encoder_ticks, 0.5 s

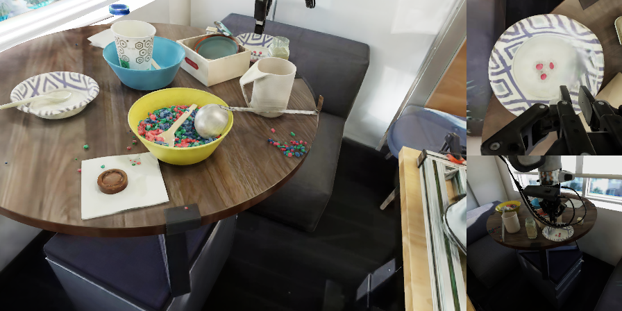R joints -14 20 -14 -104 7 125 -39, 575 -277 89, 0 1 -100, -13 99 1, 14. Camera 362 524 382, 21 -71 -67, -92 -37 10
1891,2273,1893,860,2132,3473,1605,14

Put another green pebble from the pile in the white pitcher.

1942,2109,1892,731,2080,3444,1721,15
